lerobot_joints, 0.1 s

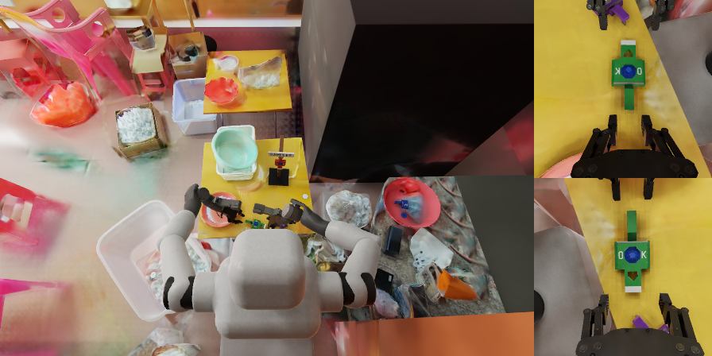R joints 40 27 -80 -82 26 42 22, 360 -5 47, 12 42 -90, 96 -28 -1, 60. L joints -44 23 69 -30 -14 -30 -69, 398 122 37, -19 -67 -71, -96 27 0, 29. Camera -83 4 1414, 46 -1 -89, -2 -100 0
{"right_j1.pos": 40.0, "right_j2.pos": 27.2, "right_j3.pos": -80.0, "right_j4.pos": -81.8, "right_j5.pos": 25.6, "right_j6.pos": 42.1, "right_j7.pos": 21.7, "right_grip.pos": 83, "left_j1.pos": -43.9, "left_j2.pos": 22.8, "left_j3.pos": 69.5, "left_j4.pos": -29.9, "left_j5.pos": -14.0, "left_j6.pos": -29.7, "left_j7.pos": -68.5, "left_grip.pos": 40}

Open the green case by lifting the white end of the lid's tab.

{"right_j1.pos": 40.0, "right_j2.pos": 27.1, "right_j3.pos": -79.9, "right_j4.pos": -81.6, "right_j5.pos": 25.6, "right_j6.pos": 42.0, "right_j7.pos": 21.8, "right_grip.pos": 83, "left_j1.pos": -43.7, "left_j2.pos": 22.8, "left_j3.pos": 69.5, "left_j4.pos": -30.2, "left_j5.pos": -14.1, "left_j6.pos": -29.6, "left_j7.pos": -68.3, "left_grip.pos": 41}
